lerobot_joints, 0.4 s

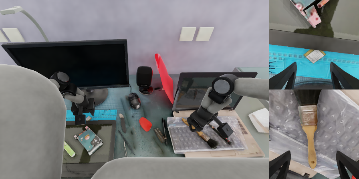R joints -49 59 -70 -107 -105 -63 -14, 374 -224 80, 0 0 -100, -58 81 0, 72. L joints -30 51 -36 -80 -76 -63 -42, 460 311 33, 0 0 -100, -16 99 0, 53. Torso joints 708. Base. Camera 66 61 630, 70 0 -72, 0 -100 0
{"right_j1.pos": -49.1, "right_j2.pos": 59.0, "right_j3.pos": -70.1, "right_j4.pos": -106.6, "right_j5.pos": -104.8, "right_j6.pos": -62.9, "right_j7.pos": -13.6, "right_grip.pos": 80, "left_j1.pos": -30.2, "left_j2.pos": 50.7, "left_j3.pos": -36.2, "left_j4.pos": -79.9, "left_j5.pos": -75.6, "left_j6.pos": -63.0, "left_j7.pos": -41.8, "left_grip.pos": 59, "t1.pos": 707.8, "forward.pos": 0.0, "left.pos": 0.0, "turn_left.pos": 0.0}

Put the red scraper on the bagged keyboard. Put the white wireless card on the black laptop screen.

{"right_j1.pos": -49.7, "right_j2.pos": 50.2, "right_j3.pos": -69.5, "right_j4.pos": -104.8, "right_j5.pos": -96.5, "right_j6.pos": -65.7, "right_j7.pos": -23.5, "right_grip.pos": 82, "left_j1.pos": -30.2, "left_j2.pos": 50.7, "left_j3.pos": -36.2, "left_j4.pos": -79.9, "left_j5.pos": -75.6, "left_j6.pos": -63.0, "left_j7.pos": -41.8, "left_grip.pos": 61, "t1.pos": 707.8, "forward.pos": 0.0, "left.pos": 0.0, "turn_left.pos": 0.0}
